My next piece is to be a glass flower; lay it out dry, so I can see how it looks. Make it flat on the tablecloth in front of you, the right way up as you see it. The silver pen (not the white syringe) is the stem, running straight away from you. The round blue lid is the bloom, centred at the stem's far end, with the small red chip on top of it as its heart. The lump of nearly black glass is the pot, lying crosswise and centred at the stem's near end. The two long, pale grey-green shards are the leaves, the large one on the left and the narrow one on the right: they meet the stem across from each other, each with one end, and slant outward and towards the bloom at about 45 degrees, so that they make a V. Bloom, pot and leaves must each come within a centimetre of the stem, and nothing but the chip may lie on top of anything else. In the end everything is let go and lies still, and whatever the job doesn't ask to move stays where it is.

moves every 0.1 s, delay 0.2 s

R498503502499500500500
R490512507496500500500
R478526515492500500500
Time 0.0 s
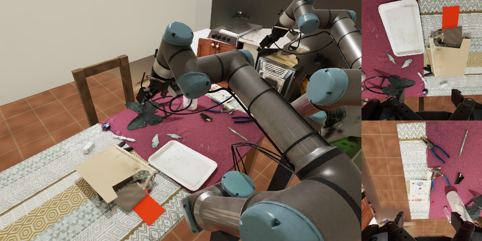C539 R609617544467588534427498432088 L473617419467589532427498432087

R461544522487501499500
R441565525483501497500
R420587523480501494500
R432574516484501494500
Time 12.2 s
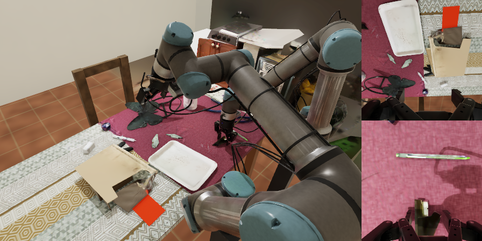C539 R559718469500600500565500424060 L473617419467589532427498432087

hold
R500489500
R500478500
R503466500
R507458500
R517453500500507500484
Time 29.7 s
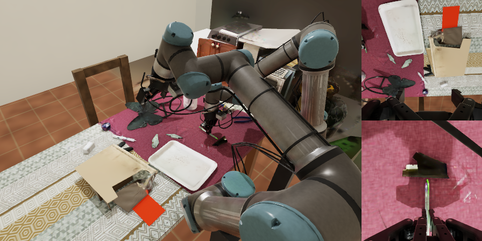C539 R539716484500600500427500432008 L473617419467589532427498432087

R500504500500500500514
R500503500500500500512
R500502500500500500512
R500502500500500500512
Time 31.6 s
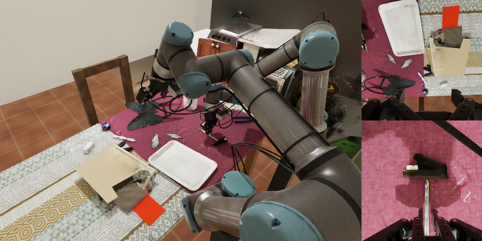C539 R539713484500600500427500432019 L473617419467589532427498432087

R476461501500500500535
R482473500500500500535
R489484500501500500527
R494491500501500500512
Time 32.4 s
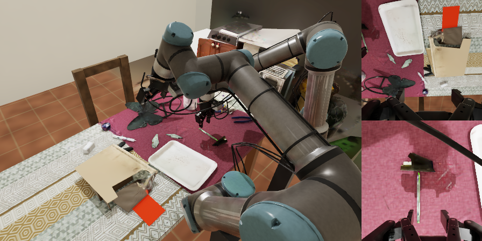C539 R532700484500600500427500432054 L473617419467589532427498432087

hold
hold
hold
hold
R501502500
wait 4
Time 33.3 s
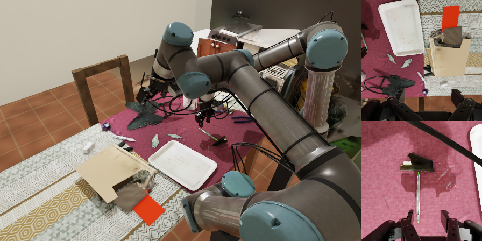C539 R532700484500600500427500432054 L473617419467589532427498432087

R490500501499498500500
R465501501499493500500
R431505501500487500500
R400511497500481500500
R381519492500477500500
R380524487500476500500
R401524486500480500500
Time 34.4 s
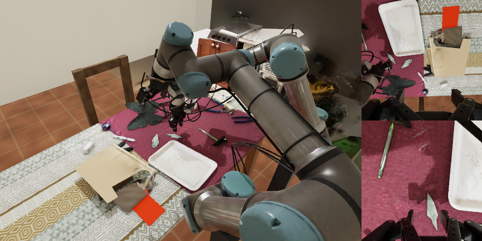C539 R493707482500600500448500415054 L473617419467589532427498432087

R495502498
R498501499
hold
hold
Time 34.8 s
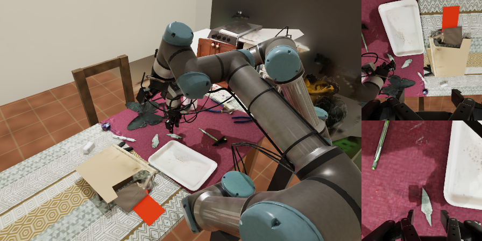C539 R490708481500600500450500414054 L473617419467589532427498432087

hold
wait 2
R500506500500500500484
R500512500500500500484
R500518500500500500484
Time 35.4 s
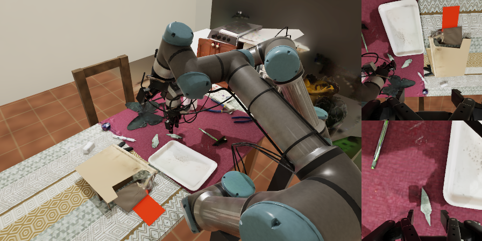C539 R490708481500600500450500413054 L473617419467589532427498432087

R500522499
R500524499500500500491
R500525499
R500522499
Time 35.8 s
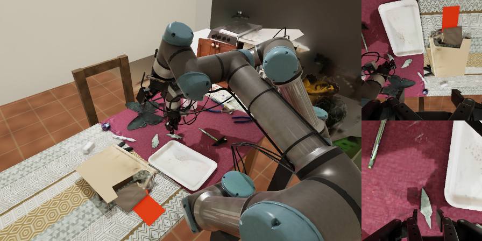C539 R490712481500600500450500413039 L473617419467589532427498432087

R500517500
R501512500
R501508500
R501506500
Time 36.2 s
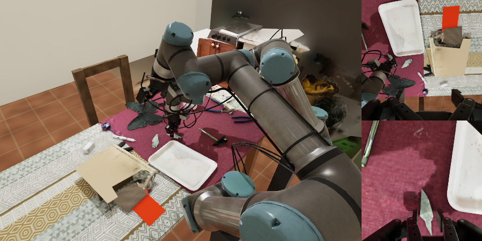C539 R490717481500600500450500413039 L473617419467589532427498432087

R500504500
R500503500
hold
hold
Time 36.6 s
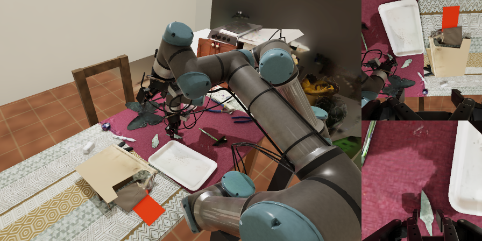C539 R490718481500600500450500413039 L473617419467589532427498432087

R500501500500500500461
R500500500500500500461
R500500500500500500461
hold
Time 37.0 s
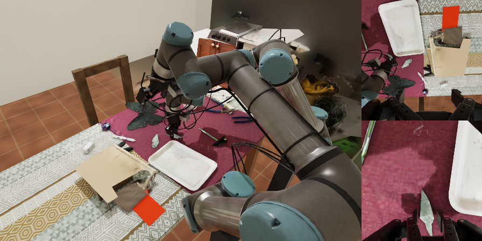C539 R490718481500600500450500413039 L473617419467589532427498432087

R500500500500500500470
R500500500500500500474
R500500500500500500474
R500500500500500500474
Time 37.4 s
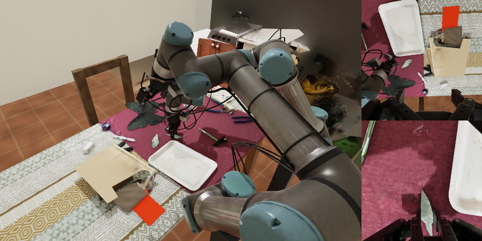C539 R490718481500600500450500413026 L473617419467589532427498432087

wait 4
R500489500
R500478500
R504466500
R507455500
R517451499500508500490
R526449499500516500490
R524460500500516500490
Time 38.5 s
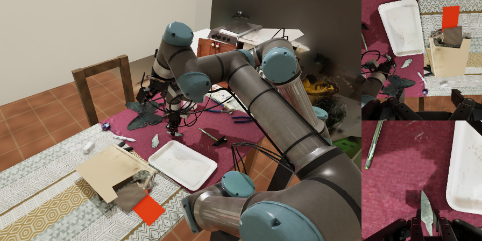C539 R491710480500600500450500414026 L473617419467589532427498432087

R518473500500512500490
R511484500500508500490
R506491500500504500490
R503495500
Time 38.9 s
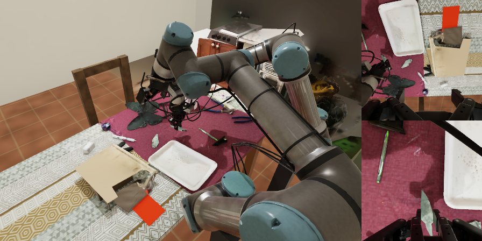C539 R496702480500600500440500420026 L473617419467589532427498432087

R501496500
R500497501
hold
hold
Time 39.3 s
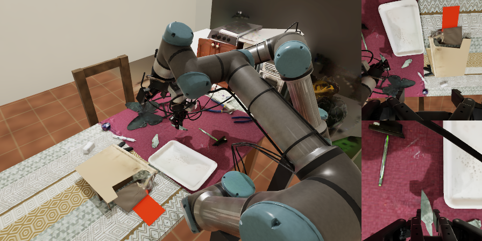C539 R497701480500600500438500421026 L473617419467589532427498432087

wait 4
R503501501500502500490
R513502507500508500490
R528504514500518500490
R545505522500529500490
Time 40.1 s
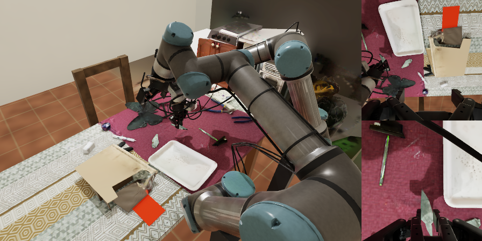C539 R497700481500600500438500422026 L473617419467589532427498432087

R562507527500540500490
R576510530500548500490
R587512529500554500490
R592514526500557500490
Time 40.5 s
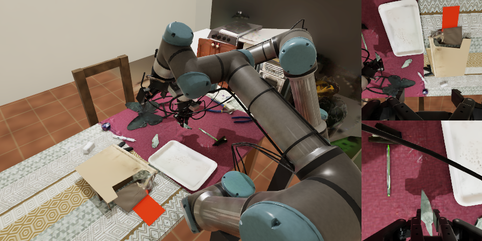C539 R508702486500600500420500440026 L473617419467589532427498432087

R592515521500556500490
R586515515500552500490
R574514510500544500490
R557512506500534500490
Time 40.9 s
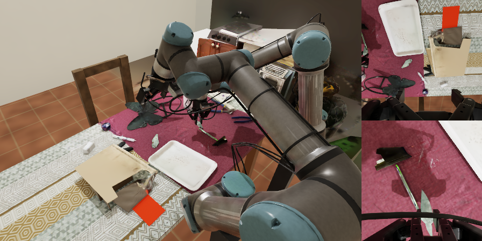C539 R530705493500600500402500483026 L473617419467589532427498432087

R538508503500522500490
R523505501500513500490
R512503500500507500490
R506502500500503500490
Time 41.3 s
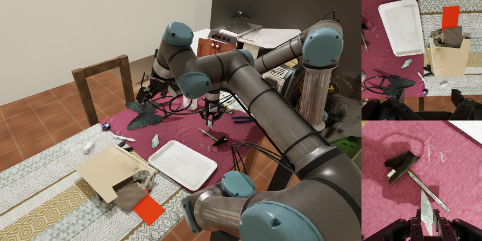C539 R543707494500600500400500509026 L473617419467589532427498432087

R503501499
hold
hold
hold
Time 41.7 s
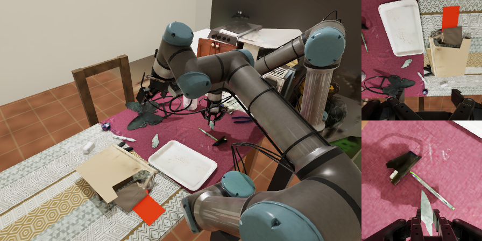C539 R544708494500600500401500512026 L473617419467589532427498432087

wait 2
R499506500
R498512500
R498518501
R499523500
R499524500
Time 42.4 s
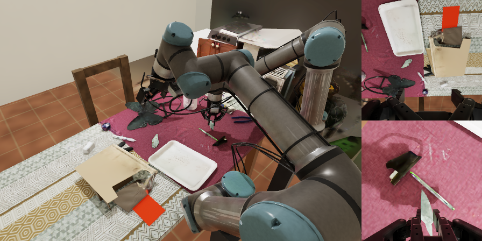C539 R544709494500600500401500512026 L473617419467589532427498432087

R499525500
R500521500
R500516500
R500512500
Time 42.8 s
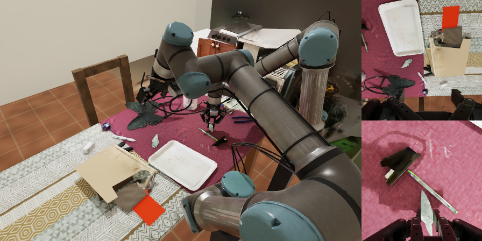C539 R544714494500600500401500511026 L473617419467589532427498432087

R500508500
R501506500
R501504500500500500514
R501503500500500500508
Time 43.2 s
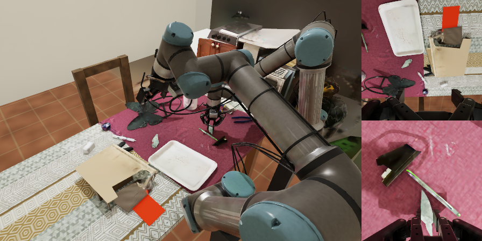C539 R543717494500600500401500511026 L473617419467589532427498432087

R501503500500500500508
R501502500500500499508
R500502500500500499508
hold
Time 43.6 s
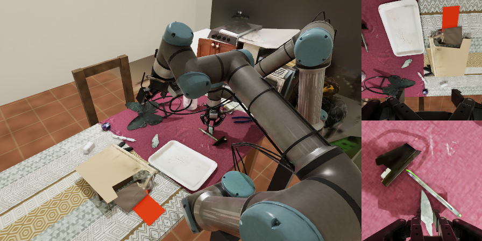C539 R544717494500600500401500511037 L473617419467589532427498432087

hold
hold
hold
hold
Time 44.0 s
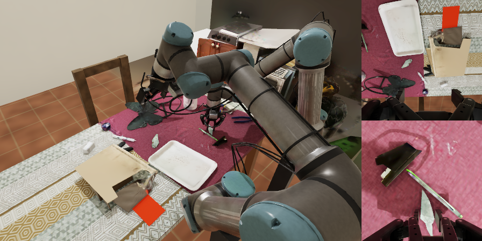C539 R544718494500600500401500511034 L473617419467589532427498432087

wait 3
R500489500
R500478500
R502466503
R505457507
R513447520500492501520
R520439532500484501520
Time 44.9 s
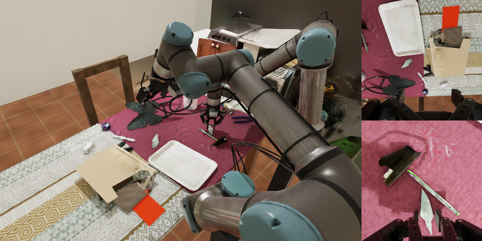C539 R544712494501600500401501511034 L473617419467589532427498432087

R527432541500477501520
R531428547500472500520
R525444538500477500512
R526443539500476500500
